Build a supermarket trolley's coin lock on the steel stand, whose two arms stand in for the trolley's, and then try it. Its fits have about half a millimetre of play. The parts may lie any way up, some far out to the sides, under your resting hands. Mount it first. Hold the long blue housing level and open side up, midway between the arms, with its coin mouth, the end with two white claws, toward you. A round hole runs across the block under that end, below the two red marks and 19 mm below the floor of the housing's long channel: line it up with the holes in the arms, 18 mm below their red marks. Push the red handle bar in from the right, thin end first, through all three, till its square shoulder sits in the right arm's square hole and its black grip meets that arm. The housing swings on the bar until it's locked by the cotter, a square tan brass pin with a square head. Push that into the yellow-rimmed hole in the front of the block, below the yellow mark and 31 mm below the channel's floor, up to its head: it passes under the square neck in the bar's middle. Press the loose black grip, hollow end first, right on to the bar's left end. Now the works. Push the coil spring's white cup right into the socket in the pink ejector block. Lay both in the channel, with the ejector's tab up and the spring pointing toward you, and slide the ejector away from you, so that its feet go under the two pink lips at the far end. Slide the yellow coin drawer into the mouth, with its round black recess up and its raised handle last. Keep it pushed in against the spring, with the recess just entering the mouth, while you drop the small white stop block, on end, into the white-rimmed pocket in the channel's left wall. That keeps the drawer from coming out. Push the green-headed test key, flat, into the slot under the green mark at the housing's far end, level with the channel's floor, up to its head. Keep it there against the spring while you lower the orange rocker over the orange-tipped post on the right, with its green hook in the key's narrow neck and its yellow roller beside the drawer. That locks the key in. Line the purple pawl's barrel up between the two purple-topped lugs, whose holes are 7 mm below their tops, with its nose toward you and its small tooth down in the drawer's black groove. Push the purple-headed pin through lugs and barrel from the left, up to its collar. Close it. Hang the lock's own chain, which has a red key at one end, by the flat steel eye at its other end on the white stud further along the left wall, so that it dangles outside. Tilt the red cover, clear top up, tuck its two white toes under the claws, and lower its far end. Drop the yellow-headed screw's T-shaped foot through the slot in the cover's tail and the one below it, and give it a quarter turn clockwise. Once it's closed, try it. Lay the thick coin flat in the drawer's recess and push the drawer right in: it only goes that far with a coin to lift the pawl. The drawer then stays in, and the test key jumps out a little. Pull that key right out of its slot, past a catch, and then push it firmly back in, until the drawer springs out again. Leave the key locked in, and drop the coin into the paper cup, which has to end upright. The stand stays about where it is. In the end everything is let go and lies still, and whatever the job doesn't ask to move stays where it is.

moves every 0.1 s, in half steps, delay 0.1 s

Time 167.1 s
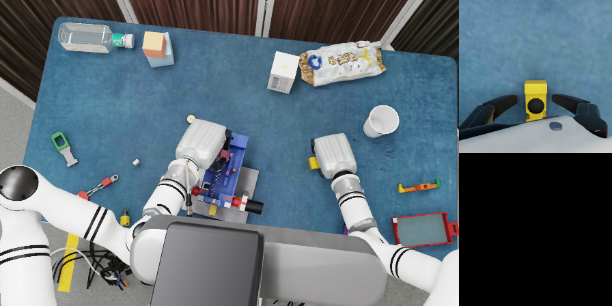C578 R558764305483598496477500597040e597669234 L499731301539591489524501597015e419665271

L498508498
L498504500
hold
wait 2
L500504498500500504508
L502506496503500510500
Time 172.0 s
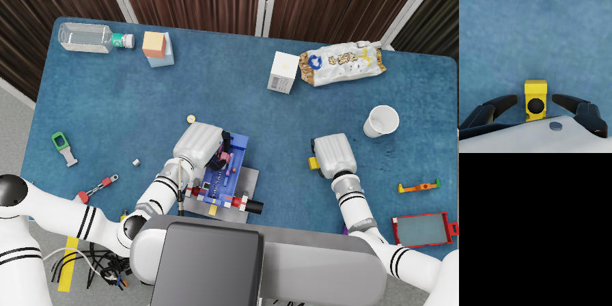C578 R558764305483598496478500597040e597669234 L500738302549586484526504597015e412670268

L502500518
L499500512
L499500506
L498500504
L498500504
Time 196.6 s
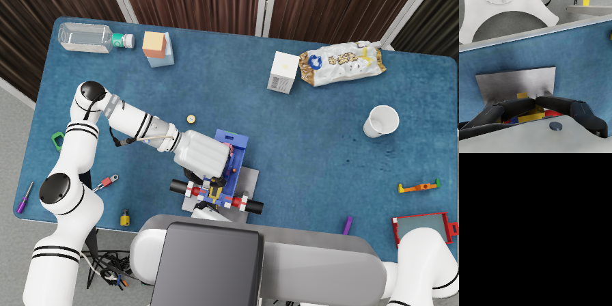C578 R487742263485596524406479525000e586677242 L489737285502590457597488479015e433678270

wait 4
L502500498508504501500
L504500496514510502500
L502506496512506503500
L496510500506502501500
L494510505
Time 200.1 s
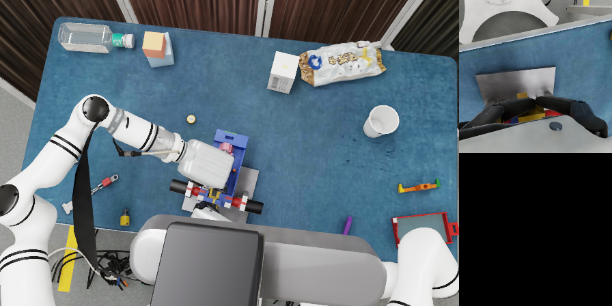C578 R487742263485596524406479525000e586677242 L489738284494597478596500473015e413678266

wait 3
L502498502
L502500502
L502502500
L502504500
L502506500
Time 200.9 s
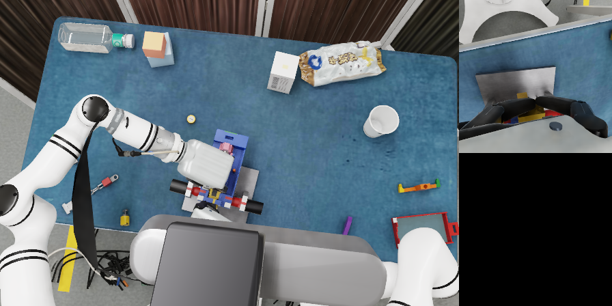C578 R487742263485596524406479525000e586677242 L489738285494597478596500473015e413678266

L502508498
L502506500
hold
hold
hold
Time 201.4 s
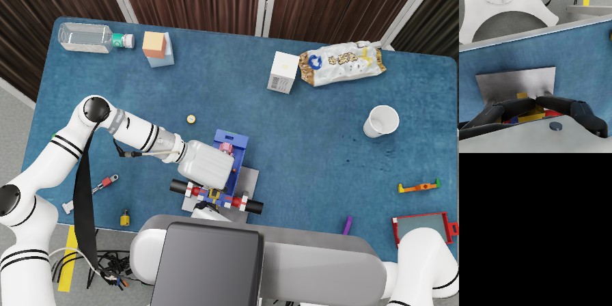C578 R487742263485596524406479525000e586677242 L489739284494597478596500472015e413679266

L500500500502500500522
L500500500502500500522
L500500500500500500510
hold
hold
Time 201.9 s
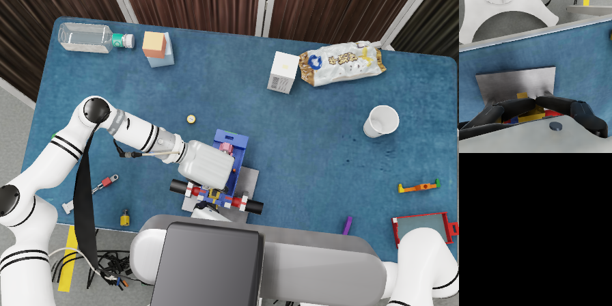C578 R487742263485596524406479525000e586677242 L489739285494598479596500473026e413679266

hold
L500484500
L500470502
L503460506
L502464504
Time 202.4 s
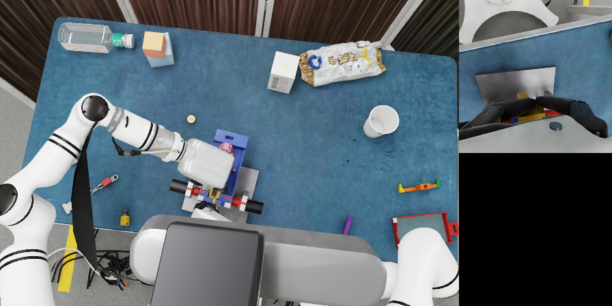C578 R487742263485596524406479525000e586677242 L489735285494597478596500473026e412677266

L500470504
L500480502
R497500492 L500490502
R497500486
R497498486
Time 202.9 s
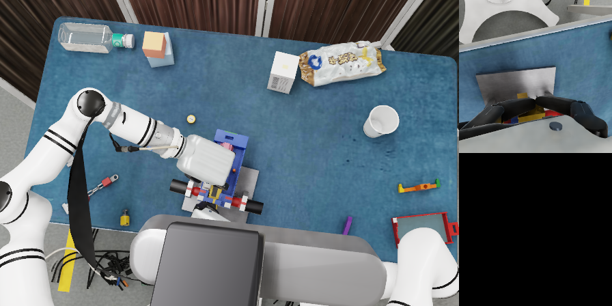C578 R487742262485596524406479525000e586677242 L490731285494597478596500472026e412674267

R497498488
R497498486
R494500485
R495500488
R497500492
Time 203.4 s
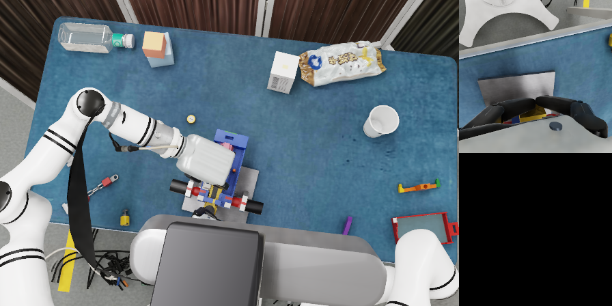C578 R486742259485596524406479525000e587679241 L490731285494597478596500472026e410675266

hold
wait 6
R525498489498506500500 L472510505508492501500
R550498481498510500500 L445520510514486502500
R545502485498508500500 L449520510512488503500
R549502491496508498500 L455516509512488503500
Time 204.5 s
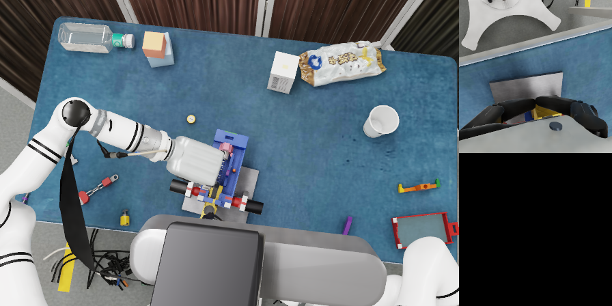C578 R491742256485596524407479529000e590679238 L483733286494599484597502478026e404675262

R564498493496512498500 L447518510514486502500
R574500494496514498500 L433524513516484502500
R552500496498510500500 L455516509512490501500
R554500496498510500514 L454516507512488503500
R566498495498512500507 L447518510514486502500
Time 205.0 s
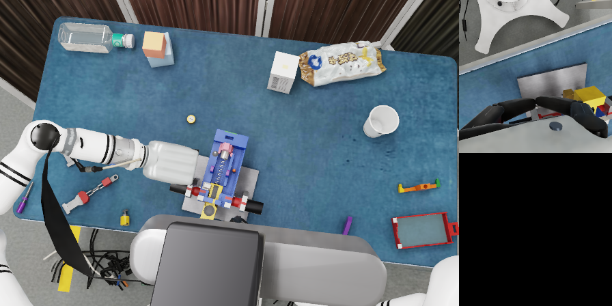C578 R506741254487597522410479539001e599673229 L470737289495600496599505490026e390677250

R576498496498512496500 L433524511517484504500
R552500498498508498500 L454516507512488501500
R552498498498510498505 L454516507510488501505
R566496497498512498505 L447518510514486502505
R576496498496514498500 L435522509517484504500
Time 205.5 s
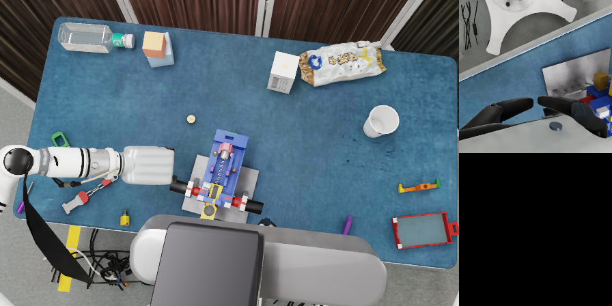C578 R522740253489597520415480548004e605665222 L456742291492599509600508502028e382679238

R554500500498510498500 L454516507510488501500
R554500500498510498505 L456516507510488501500
R566500499498512498505 L449518510514486500500e484506445
R579500502498514496500 L437522509516482502500
R554500500498510498500 L456516505510486501500
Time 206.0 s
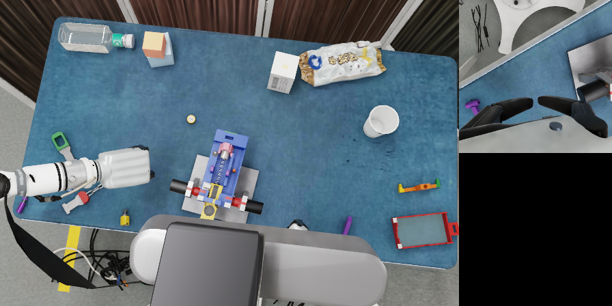C578 R538740253492598518420482558005e608657216 L442747294488597521598508515028e378681225

R555500504498510498507 L458512504510488501500
R565502505496512500507 L449510508514486500500
R577502506498514498505 L437512509514482500500
R555500502500510496500 L456508507510488501500
R555500506498510496507 L456508507510488501505
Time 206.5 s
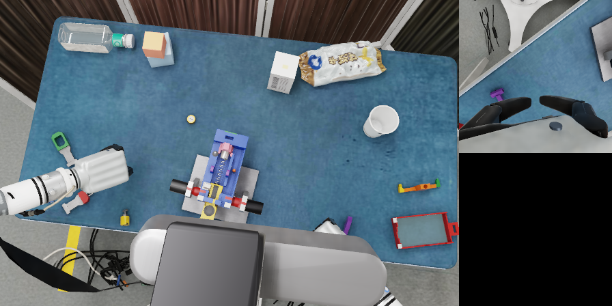C578 R553740254494598517426484566009e608651213 L429749296484594530596508527028e378685212

R565500509496514500507 L449510510514486500505
R578500512498516498505 L437512509514482500500
R553500508498510498500 L458508504510488499500
R554500512498510498506 L460516504510488499500
R564500515498514498506 L450524507514486500500
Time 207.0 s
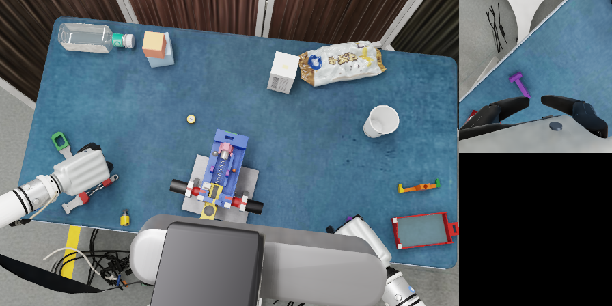C578 R567740256494599514434486574014e608647211 L417751298479589540593505537030e381689205

R575500520498516496505 L440530506514482500500
R552500513498510498500 L462520504508488497500
R552498517498510498507 L468524505508490497500
R561498524496514498507 L461532510510490501500
R571498529496516496505 L455540509510486499500
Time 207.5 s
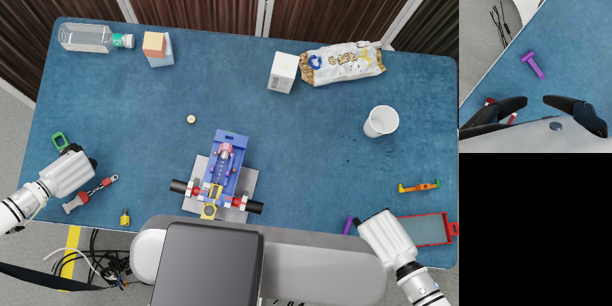C578 R582740260496599511444489582019e608645211 L404759301473584547588502547030e385696202

R549500521498510498500 L473526507508490497500
R549500525498512498507 L487524509502496496500
R558500532496516498507 L492528515
R566500537498516496506 L488534517500498500500
R547500525498510498500 L495524513
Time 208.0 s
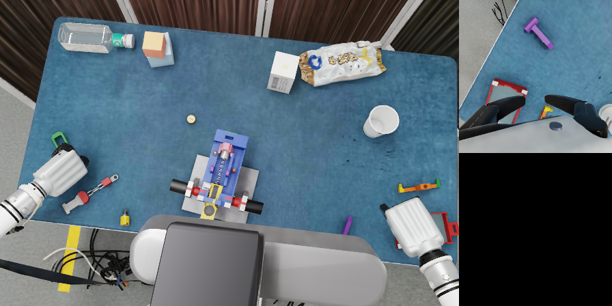C578 R595740265498600508455492589022e607643212 L398765303471582549586500551030e388700205

R543508528498510498505 L501510506
R552514537496514498505
R559518542496516498500
R539512530498510498500
R537516530498510500500
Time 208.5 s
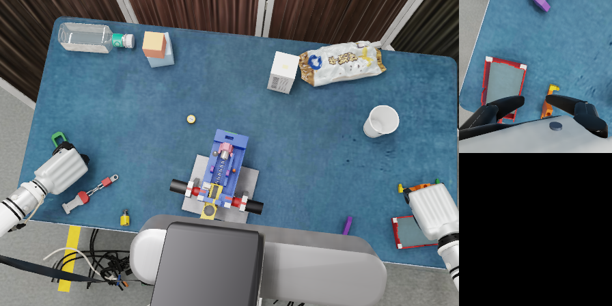C578 R608743273499600505466495594024e607645215 L397767305471583548586500552030e389701208

R546522539496514500500
R555524544496516498500
R536516534498512498500
R536520532498510498500
R538526536498512500500
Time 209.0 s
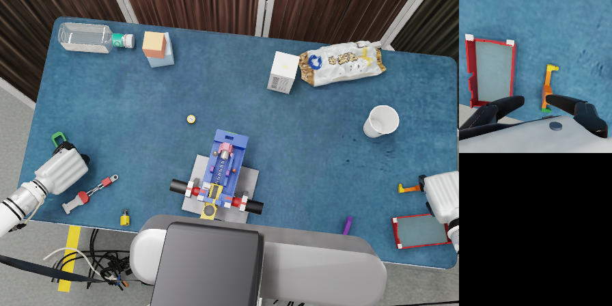C578 R619749281499600502477498597024e606650219 L398767305471583548586500552030e389701208

R538524534498512498500
R529520529498508498500
R516510520
R507514511500502500500
R505518510
